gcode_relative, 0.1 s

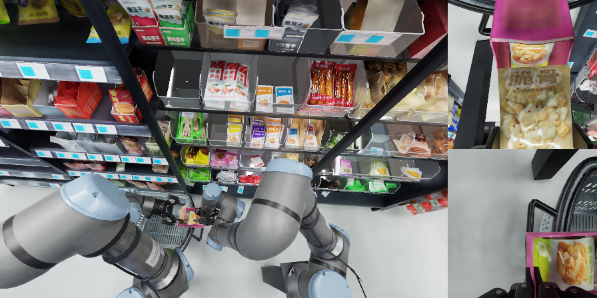R 322 97 549, -15 17 -97, 13 98 15, 5. L 334 207 639, -11 -78 -62, 99 -12 -2, 74. Camera 114 27 1622, 51 -5 -86, -7 -100 1

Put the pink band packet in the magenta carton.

T1 G91 G1 X0.0 Y0.0 Z0.0 A0.0 B0.0 C0.0 S0.0
T2 G91 G1 X0.2 Y0.1 Z0.4 A0.1 B0.1 C0.0 S63.3
